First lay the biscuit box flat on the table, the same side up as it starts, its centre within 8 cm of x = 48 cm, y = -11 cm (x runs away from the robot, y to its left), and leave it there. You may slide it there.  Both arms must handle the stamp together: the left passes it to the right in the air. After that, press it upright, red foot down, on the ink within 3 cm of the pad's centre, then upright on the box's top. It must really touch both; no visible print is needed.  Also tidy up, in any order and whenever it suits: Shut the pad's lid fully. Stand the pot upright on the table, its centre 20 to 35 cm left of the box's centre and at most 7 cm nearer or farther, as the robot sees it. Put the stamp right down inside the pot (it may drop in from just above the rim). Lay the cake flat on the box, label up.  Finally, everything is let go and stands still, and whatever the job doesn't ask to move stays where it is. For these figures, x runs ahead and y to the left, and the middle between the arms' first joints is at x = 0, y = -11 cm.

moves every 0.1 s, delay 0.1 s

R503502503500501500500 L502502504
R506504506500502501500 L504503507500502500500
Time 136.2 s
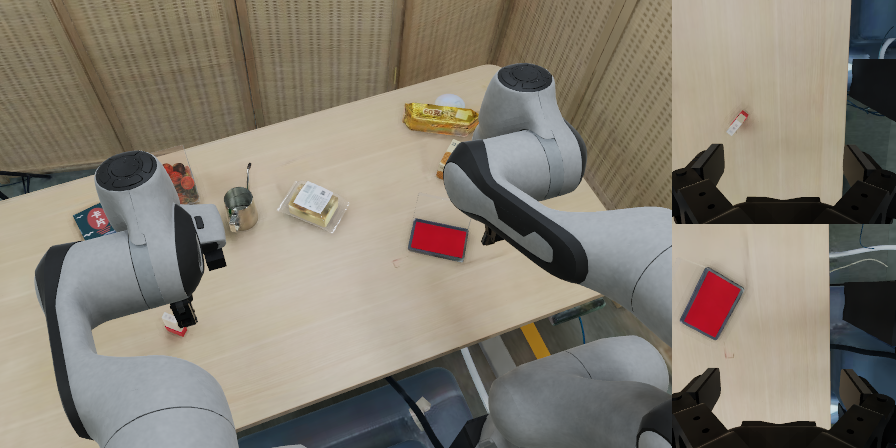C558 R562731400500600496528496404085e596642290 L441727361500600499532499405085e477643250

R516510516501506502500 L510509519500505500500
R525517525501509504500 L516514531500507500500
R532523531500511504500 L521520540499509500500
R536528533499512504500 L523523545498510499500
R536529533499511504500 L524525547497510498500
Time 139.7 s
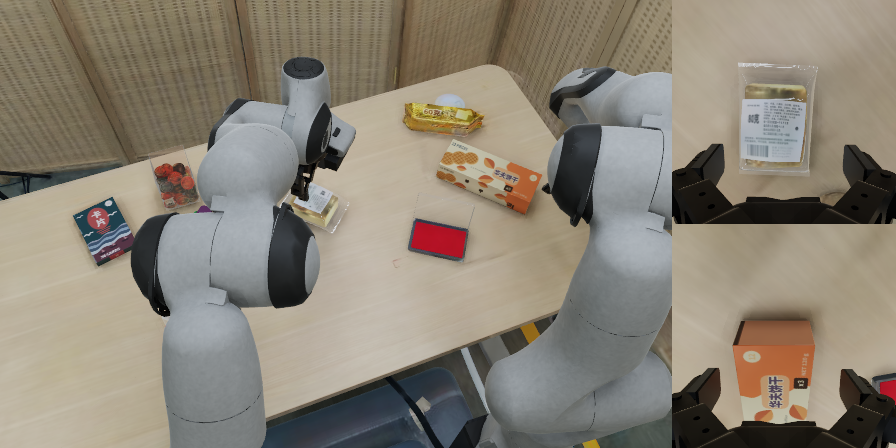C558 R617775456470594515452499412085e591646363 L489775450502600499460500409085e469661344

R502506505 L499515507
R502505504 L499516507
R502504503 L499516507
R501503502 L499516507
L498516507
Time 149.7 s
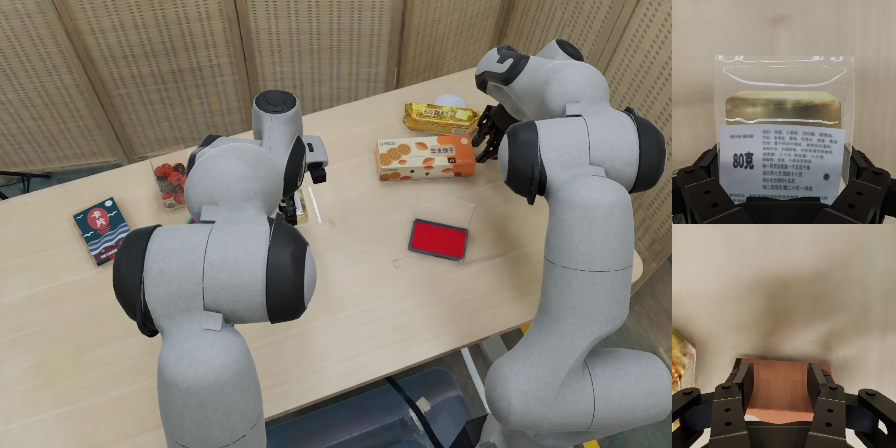C558 R581796490464593496517502402040e585675392 L472778433497600500534501406078e468652333

R460514514497484497500 L489489462500472497490
R459514509497484496500 L490489463500473497490
R459514506497485496500 L490489464500473497490
R458513504498485496500 L492489468501476496490
R458513502498486496500 L494489471501479496490
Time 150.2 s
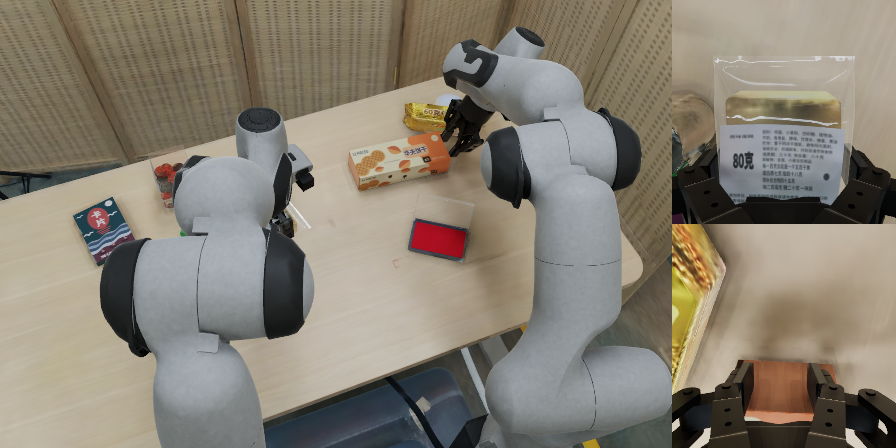C558 R564796493465593490534503406040e580680394 L466778423497600500564502423078e467647327

R458513502498485496500 L496489474501482497490
R459513502497484496500 L498490477500484497490
R459513503497483496500 L500490480500487497490
R459513504498482496500 L501490483500489497490
R459514505498482496500 L502491485500490497490
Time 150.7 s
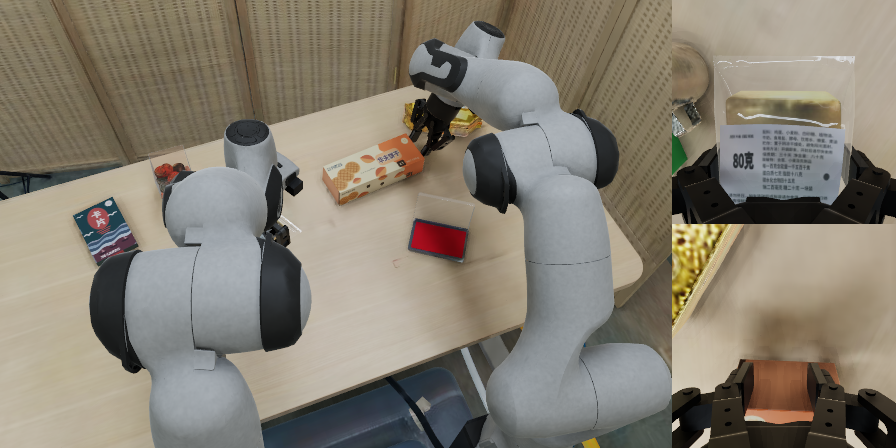C558 R546796493468593484551503414040e574684396 L463777417497600499577502436078e467645323

R459514504498481496500 L502491486501491497490
R459515503499481496500 L504491488501493497490
R459515502499480496500 L505491490500496496490
R460515499499481495500 L506490491500497496490
R460515496499481495500 L506490493500498497490
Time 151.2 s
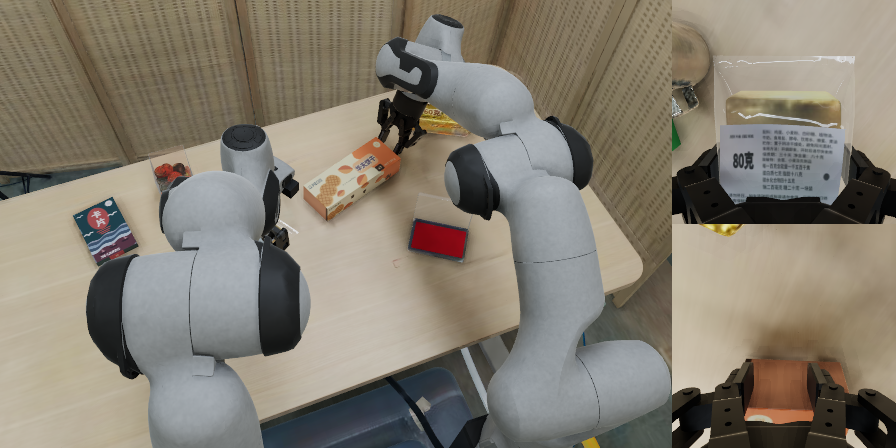C558 R529796492472593477569503428040e568691397 L462777415497600500580502441078e467644321

R461515492499482495500 L505491493500498497490
R462514488499483495500 L505491492500498497490
R464514483499484495500 L504492493
R466513479499485495500 L503493494
R469513474500487495500 L501496495
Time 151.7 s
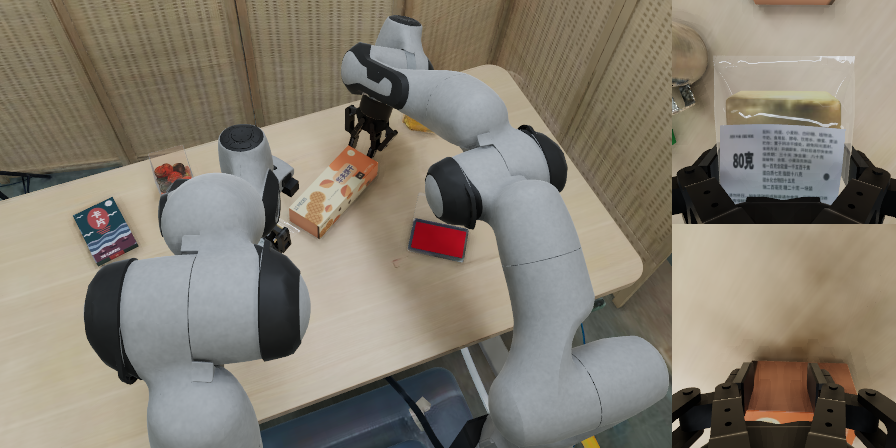C558 R512796487477593472582503443040e561695397 L463775414499600501582501443078e467643319

R472512470500489495500 L500499497
R478512464499492495500
R482510459500494495500 L500502501
R488508454500497495500 L500502502
R493505450500499495500 L500502502
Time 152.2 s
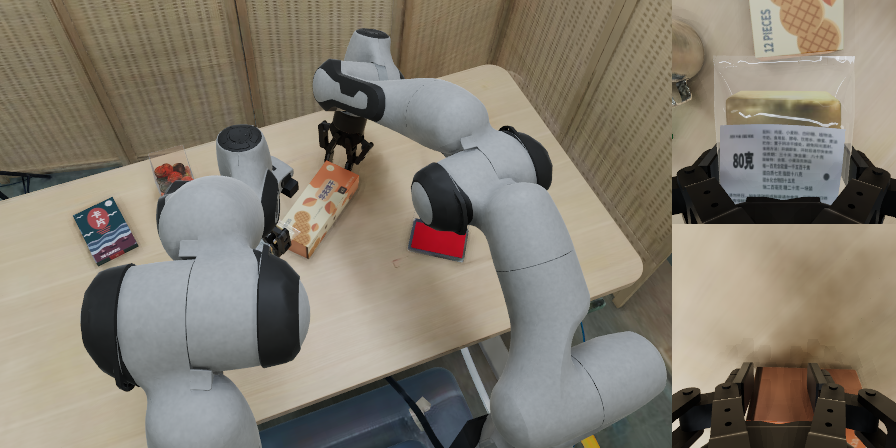C558 R499798477480593470587503451040e556691393 L463774413500600500582500442078e467642318

R498504447500502495500 L500502502
R502503445500506495500 L500502502
R504502448499509496500 L500502502
R505502450499510496500 L500502502
R506502460499510497500 L500502502
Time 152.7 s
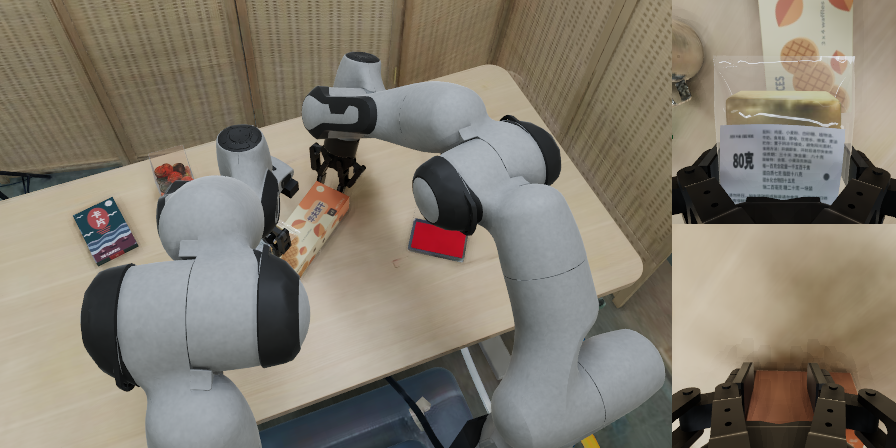C558 R497799459480594471585502447040e555678386 L463774413500600500582500442078e467643318

R506502468499509497500 L500502502
R508500481499507497500 L500502502
R510497491499505497500 L500502503
R512485499499504498500 L500501503
R516473505499504498500 L500501503
